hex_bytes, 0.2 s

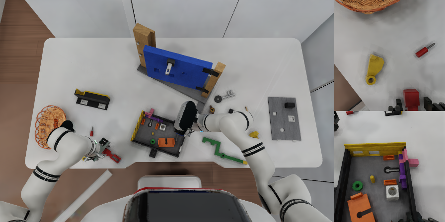R 47 847 169, -47 87 16, 33 1 94, 8. L -245 844 60, 0 100 1, 55 -1 83, 41. Camera 872, 1 97 25, 100 -1 0

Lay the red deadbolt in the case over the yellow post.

800800800800800800FFF80180080D7FD8047F3FFF
